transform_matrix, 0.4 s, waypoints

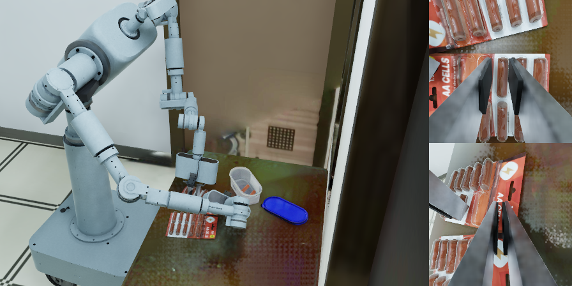R 448 -150 22, -48 54 -69, 87 19 -46, 4. L 356 -147 25, 0 -32 -95, -100 -1 1, 19. Camera 931 -1472 1277, -29 77 -56, 94 35 0
right matrix: 0.117 0.870 -0.479 0.448 0.822 0.186 0.539 -0.150 0.558 -0.456 -0.693 0.022; gripper: 0.004
left matrix: 0.016 -1.000 -0.003 0.356 -0.947 -0.014 -0.320 -0.147 0.320 0.008 -0.947 0.025; gripper: 0.019

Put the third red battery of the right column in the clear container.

right matrix: 0.119 0.870 -0.479 0.448 0.829 0.178 0.530 -0.153 0.546 -0.460 -0.700 0.020; gripper: 0.005
left matrix: 0.012 -1.000 0.000 0.355 -0.950 -0.011 -0.313 -0.147 0.313 0.004 -0.950 0.023; gripper: 0.011
